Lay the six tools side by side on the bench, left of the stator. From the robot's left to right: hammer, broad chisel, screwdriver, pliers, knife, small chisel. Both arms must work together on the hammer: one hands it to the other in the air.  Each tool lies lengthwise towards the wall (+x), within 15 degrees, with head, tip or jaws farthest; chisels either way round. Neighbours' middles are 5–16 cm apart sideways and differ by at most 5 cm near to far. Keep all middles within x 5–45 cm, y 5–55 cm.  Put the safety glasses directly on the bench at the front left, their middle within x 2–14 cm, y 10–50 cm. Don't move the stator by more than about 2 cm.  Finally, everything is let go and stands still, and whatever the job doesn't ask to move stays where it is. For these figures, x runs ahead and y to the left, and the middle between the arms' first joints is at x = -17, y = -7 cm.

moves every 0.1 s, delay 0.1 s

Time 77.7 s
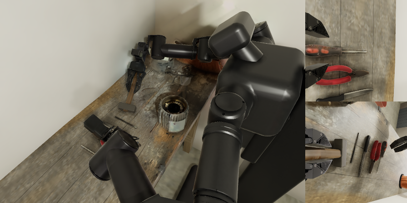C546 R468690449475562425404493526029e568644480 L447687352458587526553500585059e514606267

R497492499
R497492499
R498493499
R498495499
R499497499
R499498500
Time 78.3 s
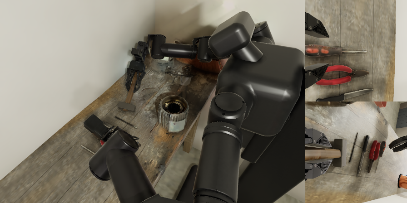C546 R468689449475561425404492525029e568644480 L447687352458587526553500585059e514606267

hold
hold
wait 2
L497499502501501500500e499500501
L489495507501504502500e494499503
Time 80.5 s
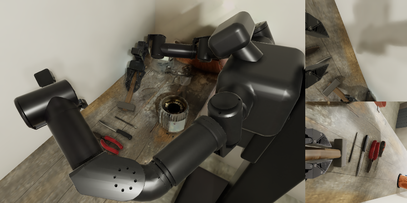C546 R468688449475561425404491525029e568644480 L420653385486577562587479545059e484608294

hold
L500502498
L500502498
L500502498
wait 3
R498499499500500501490e500500500
R493496495499502502490e500500500
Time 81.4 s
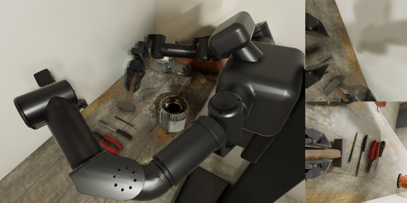C546 R468688449475561425404491525029e568644480 L420653385486577562587479545059e484608294

R485491490498504503490e498500499
R480488485498505504490e497499498
R474484481498506505490e495498498
R470480476498507506490e494497497
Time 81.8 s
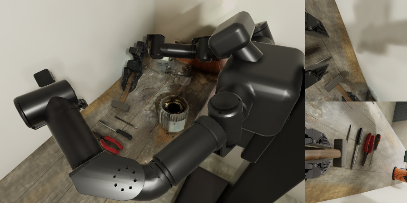C546 R461684445467557425406487532029e567644480 L420653385486577562587479545059e484608294

R467478472498508507490e493497497
R467476469497509507490e493497496
R468475468497509506490e492497496
R469475467498510506490e492496496
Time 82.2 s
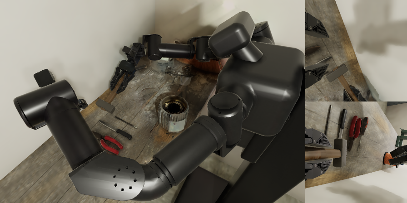C546 R447675434451550428413481546029e564643478 L420653385486577562587479545059e484608294

R471476465499511506490e492496496
R476478464499510505490e492495496
R481481463500510504490e491495495
R485484465501510504490e491495495
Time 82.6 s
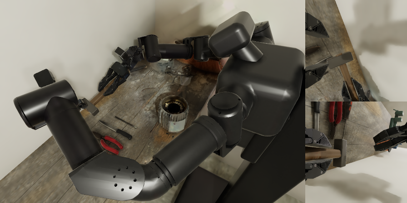C546 R435666421436544437424477561029e561641476 L420653385486577562587479545059e484608294

R490486465502509504490e492495495
R494490467504509503490e491495495
R499493470505508503490e492495495
R503495472506507503490e492495495
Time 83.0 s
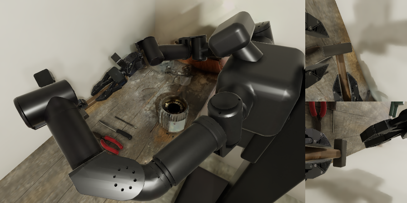C546 R431662409426543449435473571029e558639474 L420653385486577562587479545059e484608294

R506497476507507503490e493495495
R509497478507506503490e493495496
R510497481507505503490e494495496
R511498485508504503490e494496496
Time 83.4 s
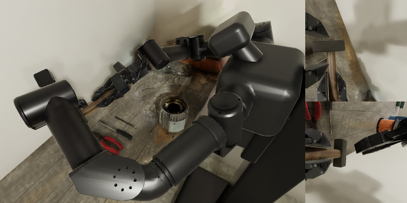C546 R434662400420546461444466575029e555637473 L420653385486577562587479545059e484608294

R510498488508504503490e495497496
R509498490507503503490e496497497
R508497492505502504490e497497498
R505496496504502503490e498498499
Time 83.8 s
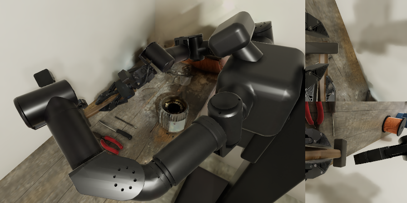C546 R439663396417547469448458575029e553636471 L420653385486577562587479545059e484608294

R502497499503501502490e499499499
R499496501502501502490e499500500
R498496501
R497496502
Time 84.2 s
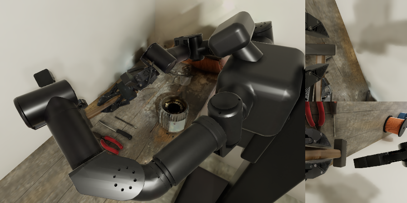C546 R441663395417548471449456574029e552636471 L420653385486577562587479545059e484608294

R497496502
R497496502
R498497501
R499498500
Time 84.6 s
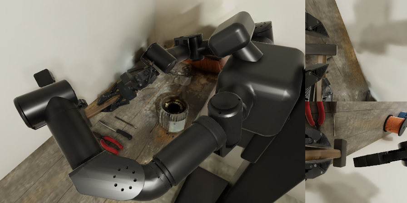C546 R440662395416547472450455574029e552636471 L420653385486577562587479545059e484608294

hold
hold
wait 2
L498504503
L497509506
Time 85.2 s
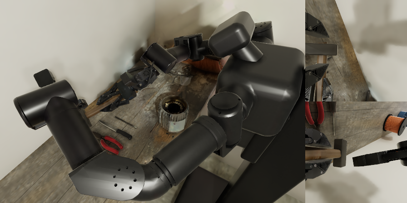C546 R440662395416546472450454574029e552636471 L420653385486577562587479546059e484608294

L498513509
L498513509
L499508506
L500507506
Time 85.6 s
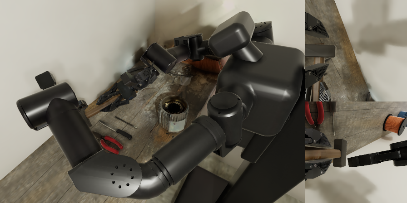C546 R440662395416546472450454574029e552636471 L419657387486577562586479546059e483610295

L499507507
L500508507
L500507507
L499507507
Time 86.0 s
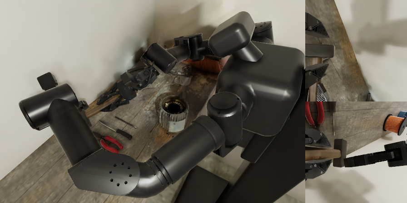C546 R440662395416546472450454574029e552636471 L418660389486577562586479546059e482611297

L499507507
L500506505
L500505505e500498500
L500505505
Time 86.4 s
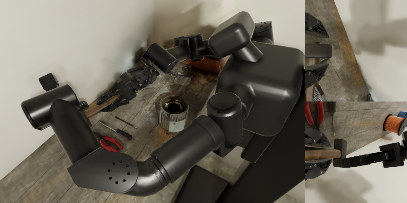C546 R440662395416546472450454574029e552636471 L418662391487577562586479545059e482612298

L498502503
L498500504
L499501505
L500501504
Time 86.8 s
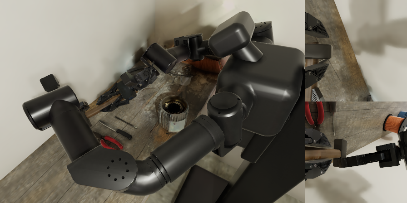C546 R440662395416546472450454574029e552636471 L417664392486578562586479546059e482611298

L500502503
L500502503
L500503503
L500502503
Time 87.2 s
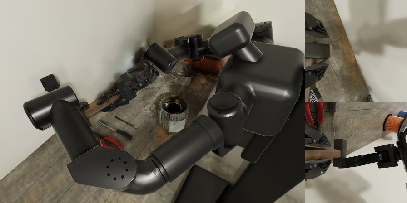C546 R440662395416546472450454574029e552636471 L417664393486577562586479546059e481612299

L500503503
L500502503
L500503503
L500502503
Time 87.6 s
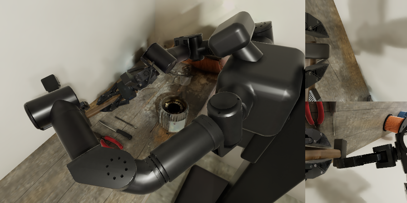C546 R440662395416546472450454574029e552636471 L417665393486577562586479546059e481612299

L500502503
L500502504
L500502504
L500503503
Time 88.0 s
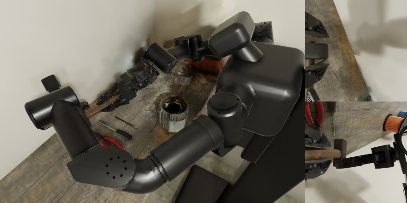C546 R440662395416546472450454574029e552636471 L417666394486577562586479546059e481612300

L500502502
L501501502500500500460
L501500502500500500460
L501500502500500500460
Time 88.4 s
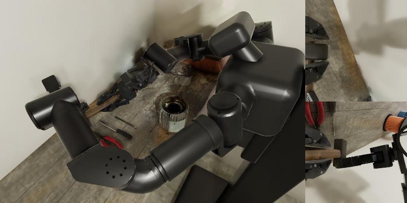C546 R440662395416546472450454574029e552636471 L417667395486577562586479546044e481613300

L499500501500500501464
L499500501500500501464
L499500500500500501464
hold
